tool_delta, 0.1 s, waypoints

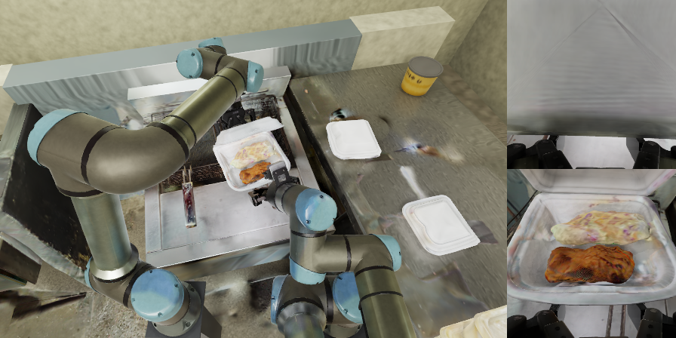R 26 734 445, -30 71 63, 90 0 43, 69. L -49 734 607, 27 76 -59, -91 0 -42, 69. Camera 982, -1 82 57, 100 1 0

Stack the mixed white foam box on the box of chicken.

R552596466516501483499 L531441449515500482501
